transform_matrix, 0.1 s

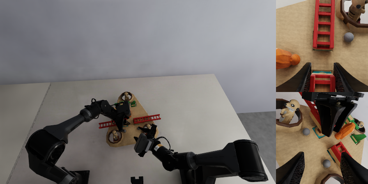R 191 -29 173, 68 58 -44, 72 -46 52, 50. L 278 33 148, 9 -50 -86, -99 -16 0, 31. Camera -96 -35 887, 62 0 -79, -3 -100 -3
right matrix: -0.100 0.725 0.682 0.191 0.672 -0.456 0.583 -0.029 0.734 0.516 -0.442 0.173; gripper: 0.050
left matrix: 0.136 -0.987 0.086 0.278 -0.849 -0.161 -0.504 0.033 0.511 -0.004 -0.860 0.148; gripper: 0.031

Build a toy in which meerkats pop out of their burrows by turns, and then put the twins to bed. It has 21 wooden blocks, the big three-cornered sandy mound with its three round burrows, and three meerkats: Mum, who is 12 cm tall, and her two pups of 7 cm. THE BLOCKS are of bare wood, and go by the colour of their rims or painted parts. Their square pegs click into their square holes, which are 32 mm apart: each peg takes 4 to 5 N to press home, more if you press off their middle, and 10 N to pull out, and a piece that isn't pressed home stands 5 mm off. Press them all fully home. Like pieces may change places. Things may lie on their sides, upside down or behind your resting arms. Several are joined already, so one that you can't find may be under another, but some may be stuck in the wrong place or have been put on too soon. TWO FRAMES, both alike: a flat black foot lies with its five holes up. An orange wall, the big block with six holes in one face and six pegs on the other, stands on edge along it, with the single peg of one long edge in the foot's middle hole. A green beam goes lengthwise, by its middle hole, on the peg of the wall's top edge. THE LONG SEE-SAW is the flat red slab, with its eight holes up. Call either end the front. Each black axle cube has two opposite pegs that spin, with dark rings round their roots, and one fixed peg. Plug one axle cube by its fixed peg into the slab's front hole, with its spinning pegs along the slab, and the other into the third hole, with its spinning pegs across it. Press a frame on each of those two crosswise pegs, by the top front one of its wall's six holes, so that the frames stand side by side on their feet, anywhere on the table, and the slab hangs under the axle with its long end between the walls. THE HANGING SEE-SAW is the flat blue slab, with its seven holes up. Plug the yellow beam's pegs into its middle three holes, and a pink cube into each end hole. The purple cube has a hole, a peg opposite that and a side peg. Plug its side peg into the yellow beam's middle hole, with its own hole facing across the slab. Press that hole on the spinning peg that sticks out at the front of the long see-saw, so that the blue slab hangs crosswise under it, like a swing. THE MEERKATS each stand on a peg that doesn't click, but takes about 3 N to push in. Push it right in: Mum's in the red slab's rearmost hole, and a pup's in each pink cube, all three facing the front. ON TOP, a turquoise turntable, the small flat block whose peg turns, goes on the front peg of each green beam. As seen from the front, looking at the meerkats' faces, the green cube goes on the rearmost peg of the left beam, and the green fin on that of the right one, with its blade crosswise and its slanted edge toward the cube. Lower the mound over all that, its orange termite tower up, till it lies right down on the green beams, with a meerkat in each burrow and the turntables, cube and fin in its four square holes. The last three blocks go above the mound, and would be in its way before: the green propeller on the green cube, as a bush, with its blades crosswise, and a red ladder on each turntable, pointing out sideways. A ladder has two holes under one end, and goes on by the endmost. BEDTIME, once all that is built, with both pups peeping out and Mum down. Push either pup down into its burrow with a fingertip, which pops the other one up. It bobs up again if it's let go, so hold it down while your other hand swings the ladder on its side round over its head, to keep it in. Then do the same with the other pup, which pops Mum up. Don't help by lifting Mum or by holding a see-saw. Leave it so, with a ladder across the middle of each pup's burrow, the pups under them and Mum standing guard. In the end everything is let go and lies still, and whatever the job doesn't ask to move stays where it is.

right matrix: -0.100 0.724 0.682 0.191 0.672 -0.456 0.583 -0.029 0.734 0.517 -0.441 0.173; gripper: 0.049
left matrix: 0.138 -0.987 0.083 0.278 -0.857 -0.161 -0.490 0.033 0.497 -0.004 -0.868 0.148; gripper: 0.000
